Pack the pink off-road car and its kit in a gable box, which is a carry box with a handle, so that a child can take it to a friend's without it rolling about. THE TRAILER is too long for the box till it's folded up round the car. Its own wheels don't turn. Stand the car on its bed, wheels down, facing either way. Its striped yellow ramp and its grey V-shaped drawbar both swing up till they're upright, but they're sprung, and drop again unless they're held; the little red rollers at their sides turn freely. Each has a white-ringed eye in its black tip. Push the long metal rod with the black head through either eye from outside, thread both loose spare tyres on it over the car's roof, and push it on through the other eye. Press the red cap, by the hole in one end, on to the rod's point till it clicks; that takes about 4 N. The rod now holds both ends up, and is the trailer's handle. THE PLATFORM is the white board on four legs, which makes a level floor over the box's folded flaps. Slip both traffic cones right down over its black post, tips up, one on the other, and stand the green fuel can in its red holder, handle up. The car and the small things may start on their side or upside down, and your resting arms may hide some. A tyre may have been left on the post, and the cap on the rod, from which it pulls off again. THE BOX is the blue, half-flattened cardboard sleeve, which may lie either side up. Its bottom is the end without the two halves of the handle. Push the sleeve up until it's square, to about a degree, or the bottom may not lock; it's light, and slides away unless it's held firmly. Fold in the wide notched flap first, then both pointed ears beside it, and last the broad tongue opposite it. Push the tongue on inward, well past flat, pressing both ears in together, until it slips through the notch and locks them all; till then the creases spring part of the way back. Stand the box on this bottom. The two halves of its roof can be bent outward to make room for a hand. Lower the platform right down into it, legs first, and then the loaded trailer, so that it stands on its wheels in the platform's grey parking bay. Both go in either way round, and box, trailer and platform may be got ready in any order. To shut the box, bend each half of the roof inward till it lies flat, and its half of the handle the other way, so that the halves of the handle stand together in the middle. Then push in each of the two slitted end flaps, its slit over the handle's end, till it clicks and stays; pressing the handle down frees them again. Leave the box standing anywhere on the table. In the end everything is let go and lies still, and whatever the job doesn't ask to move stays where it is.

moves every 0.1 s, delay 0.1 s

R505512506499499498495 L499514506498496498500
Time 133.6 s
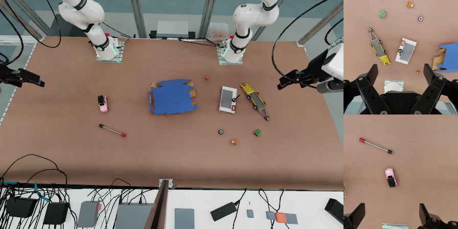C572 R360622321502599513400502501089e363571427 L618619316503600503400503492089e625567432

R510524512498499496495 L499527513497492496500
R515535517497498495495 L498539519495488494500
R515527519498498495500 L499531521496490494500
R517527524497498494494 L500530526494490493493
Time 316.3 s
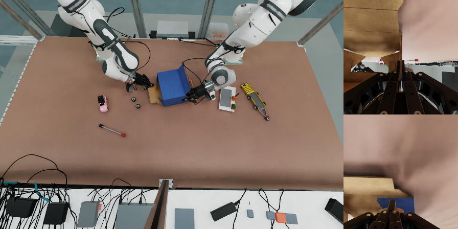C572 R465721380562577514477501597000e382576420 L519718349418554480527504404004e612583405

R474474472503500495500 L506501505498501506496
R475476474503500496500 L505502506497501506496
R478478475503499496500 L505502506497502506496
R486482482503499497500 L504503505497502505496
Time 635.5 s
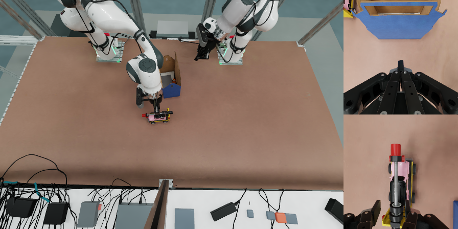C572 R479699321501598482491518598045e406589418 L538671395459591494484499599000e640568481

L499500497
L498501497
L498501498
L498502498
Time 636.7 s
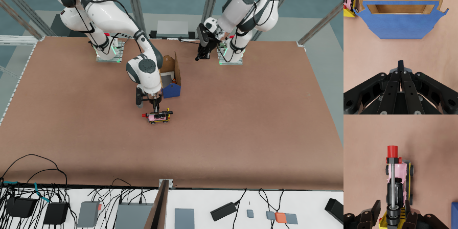C572 R477701322500599483491517598045e406589418 L539672395458591493482500598000e641568482

R504534488 L497498499
R506531487 L498498499
R507522488498499499486 L498499499
R508513489498499499486
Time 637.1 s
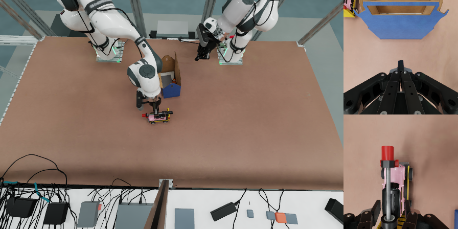C572 R476708322500599484491516598045e407592417 L538671395458591493482500598000e640568481

R508507489498499499486
R508505489
R508505489
R508505489
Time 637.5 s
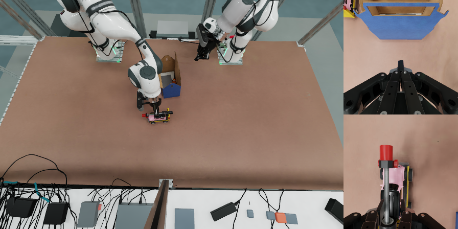C572 R477710322500599483490516598030e408593416 L538671395458591493482500598000e640568481

R507505490
R505505492
R503504494
R501502496
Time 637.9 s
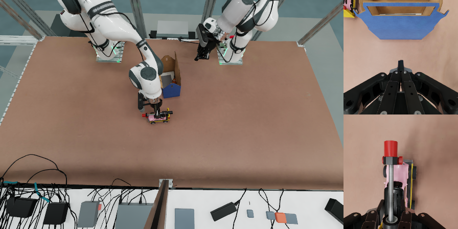C572 R478711320501598482490518598030e409594415 L538671395458591493482500598000e640568481

hold
R499498500500500500490
R499498502500500500490
R499498502501500500490
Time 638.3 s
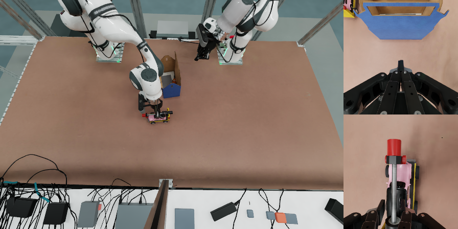C572 R479711319501598482490518598026e409595414 L538671395458591493482500598000e640568481

R499499503
R499499503
R499499503
R499499502
R498499502
R498499502
R498499502
R499498503
R499498503500500500479
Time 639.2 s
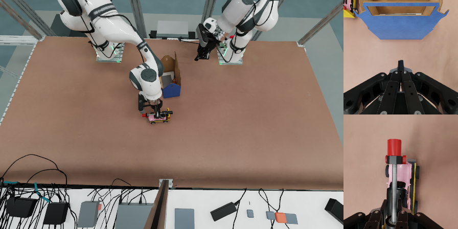C572 R479711319502598482490518598021e409595414 L538671395458591493483500598000e640568481

R499498502500500500479
R499498502500500500480
R498499502500501500492
R498499501500501500492
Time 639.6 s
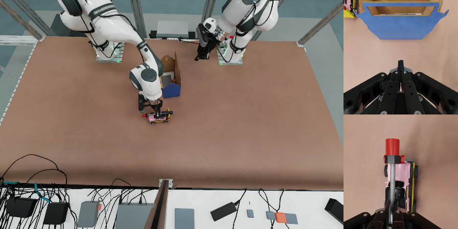C572 R479711319502598482490518598008e409595414 L538671395458591493483500598000e640568481

R498499501500500500492
R498499501
R498499501
R499499501
hold
R500489501
R500479501
R502461506500492500492
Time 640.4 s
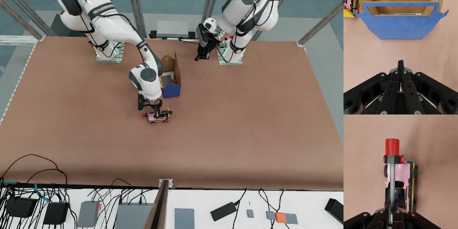C572 R478711319501598483490517598008e408594415 L538671395458591493483500598000e640568481

R503447511501484501492
R504437516502478501492
R504433519502475501492
R504434519502474501492
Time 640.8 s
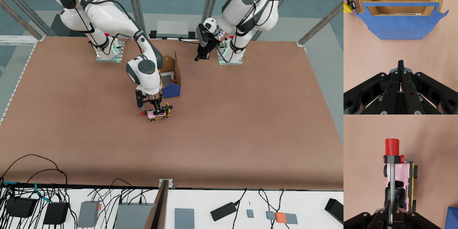C572 R479700322502599484478516596008e406589417 L538671395458591493483500598000e640568481

R503436519501473500492
R504439518501473500492
R504441518501473500492
R505444518501474500492
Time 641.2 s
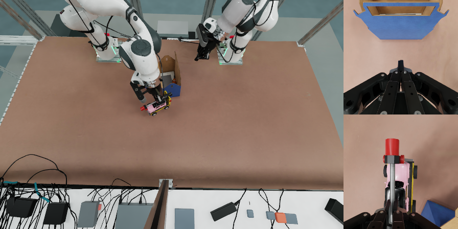C572 R480677329506599488448513584008e398581424 L538671395458591493483500598000e640568481

R506447518501474499492
R508452520501474499492
R510456521500474499492
R511463526500475499492
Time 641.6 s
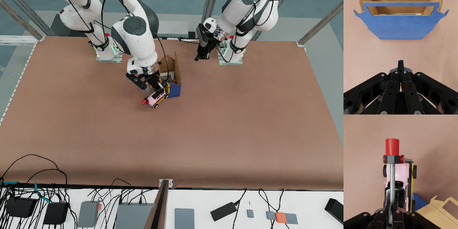C572 R480662338508599492426512566008e393576429 L538671395458591493483500598000e640568481

R512469529500476498492
R510477524500482498492
R509485527500483498492
R508491532499482498492
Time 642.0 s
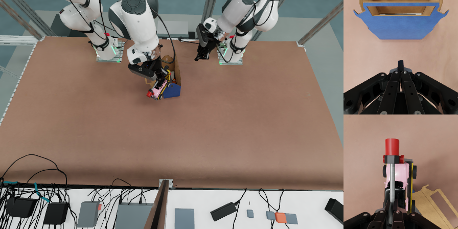C572 R484653348511599495412512546008e390572433 L538671395458591493483500598000e640568481

R507495530499484498492
R507496534499483498492
R508496537499482497492
R508496529498485497492
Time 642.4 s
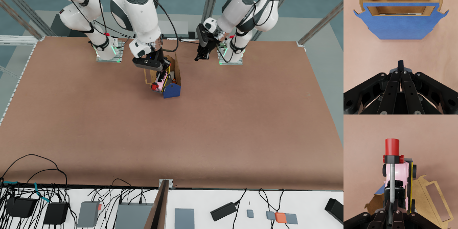C572 R486652360512599498405512529008e388570438 L538671395458591493483500598000e640568481

R509497531498485497492
R511498532497484496492
R512499530497485495492
R513501533497484495492
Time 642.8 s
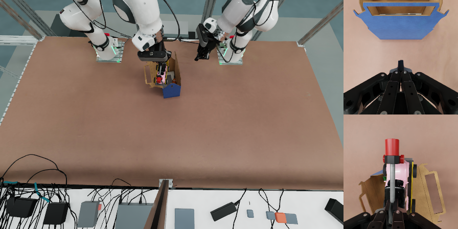C572 R487653372512599501401512511008e385568443 L538671395458591493483500598000e640568481

R513502535497484495492
R513502533497485495492
R515509529497487495492
R517515524497488495492
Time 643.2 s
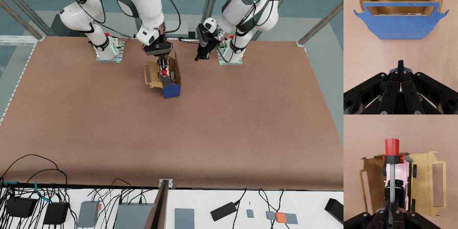C572 R489655385514599504401514493008e383566447 L538671395458591493483500598000e640568481

R518522513498493495492
R518527504499497496492
R516528497502500497492
R516527494505501498492
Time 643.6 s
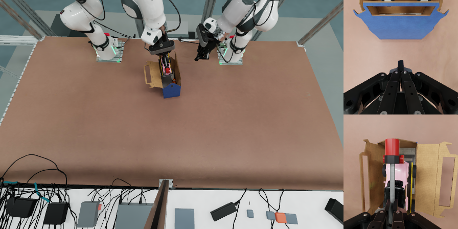C572 R491663392515599505402515484008e382566449 L538671395458591493483500598000e640568481

R517520491505501498492
R517517489504501497492
R517514487503501497492
R517511486503501497492
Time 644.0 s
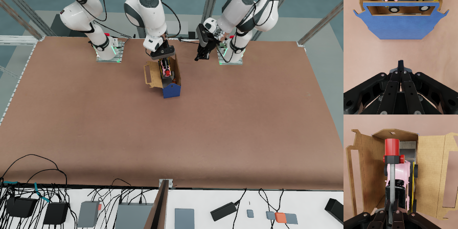C572 R491670394513599510402515485008e385567446 L538671395458591493483500598000e640568481

R516509486503502497492
R516505486501502497492
R516505485500502497492
R517505485500501497492
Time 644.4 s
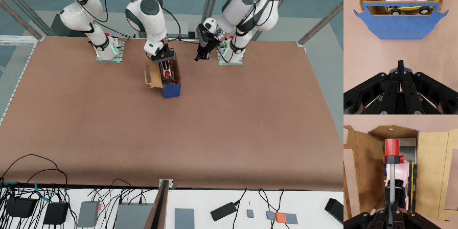C572 R491673394513598513402515485008e386568445 L538671395458591493483500598000e640568481

R516506486500501497492
R516508486499502497492
R515506486499502497492
R515504486499502497492
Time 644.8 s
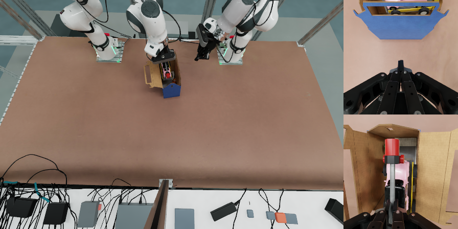C572 R491675394513598514402515485008e387568444 L538671395458591493483500598000e640568481

R514502487499502497492
R514500487499502497492
R514499487499502497492
R514499487499502497492
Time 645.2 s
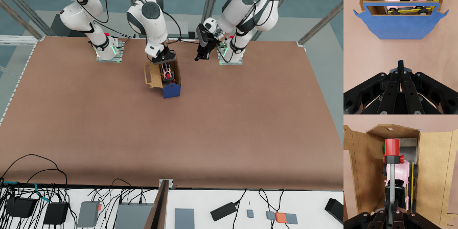C572 R491676393513598513402515485008e388569443 L538671395458591493483500598000e640568481

R512500488500501497492
R510500491
R507500494
R504499497
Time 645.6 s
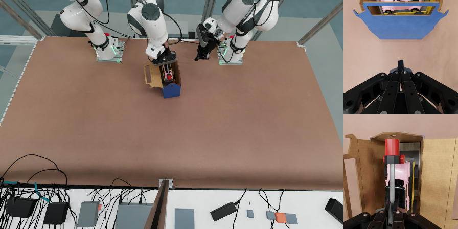C572 R494676391516598513402518486008e389569442 L538671395458591493483500598000e640568481

R502499500
R500499502
R498499502
R498499502
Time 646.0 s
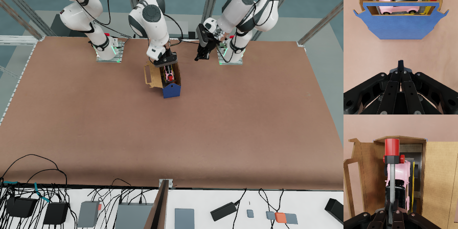C572 R495676390516598513403518486008e390570441 L538671395458591493483500598000e640568481

R498499502
R498499502
R498499502
R498499502
R498499502
R498499502
R497501503
R496503504
R496503504
R496503504
R496505503
R496508503
R497510502
R498512501
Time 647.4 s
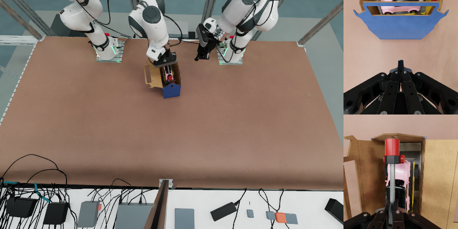C572 R494678391516598514403518486008e390570441 L538671395458591493483500598000e640568481

R499513500
R501514498
R502511496
R503509493
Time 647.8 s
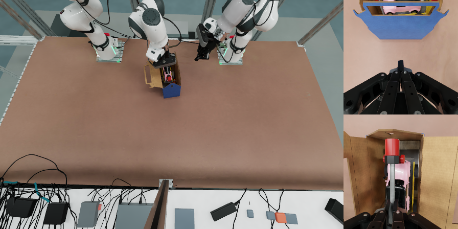C572 R493680391515598514402517486008e390570441 L538671395458591493483500598000e640568481

R505507490
R505506488
R505507489496501499492
R505508490495501498492
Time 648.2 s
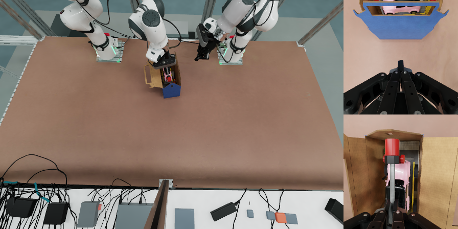C572 R493681391515598514403517486008e390570441 L538671395458591493483500598000e640568481

R504510491493501498492
R502511493492501499492
R500511496491500500492
R499510497490500500492
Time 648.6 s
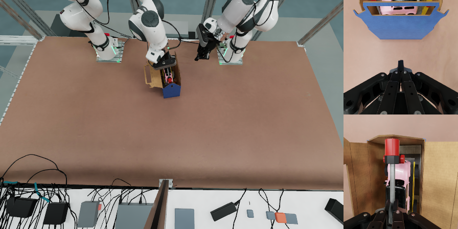C572 R494682389518598511403519486008e390570441 L538671395458591493483500598000e640568481

R499508498491501500492
R497507499493501501492
R496506499494502501492
R496505499495502501492
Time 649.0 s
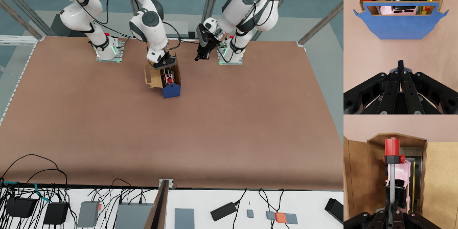C572 R494685390518598507403519484008e390570441 L538671395458591493483500598000e640568481

R497503498495502501492
R497501498495502501492
R498500497495502501492
R498499497495502501492
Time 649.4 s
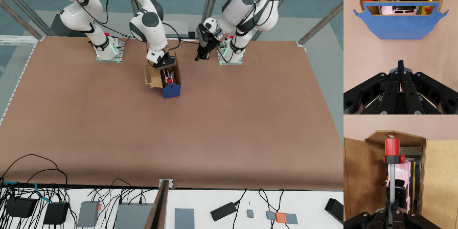C572 R494686390518598507403519484008e390570441 L538671395458591493483500598000e640568481

R498499497495502501492
R498499497495502501492
R498499498496502501492
R498499500
R498499500
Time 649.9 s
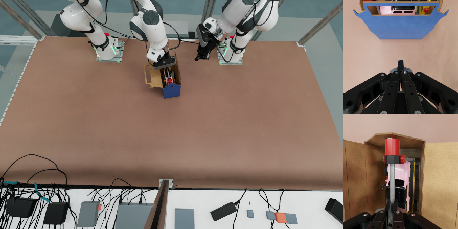C572 R494687390518598503403518485008e390570442 L538671395458591493483500598000e640568481

hold
hold
hold
hold
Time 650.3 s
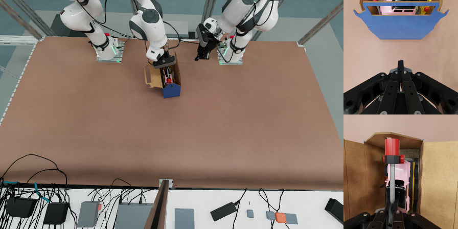C572 R493686390517598502403518485008e389569442 L538671395458591493483500598000e640568481

hold
R500506499
R499511499
R499518499
R500524498
R501528498
R503531497
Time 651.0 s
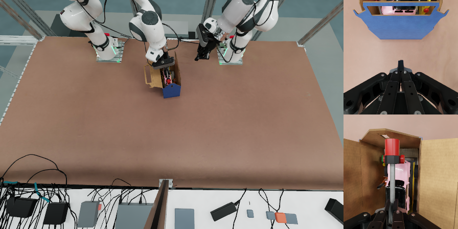C572 R492689390518598502403518485008e390570442 L538671395458591493483500598000e640568481

R504525497
R505523497
R505521496
R505518496
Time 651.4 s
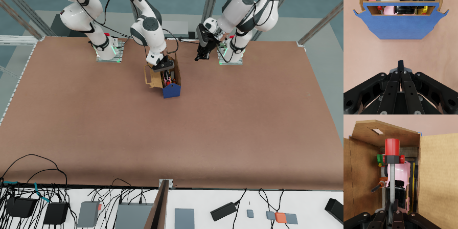C572 R492696390517598502403518485008e392571440 L538671395458591493483500598000e640568481

R505518497
R504517497
R504516497
R504516497
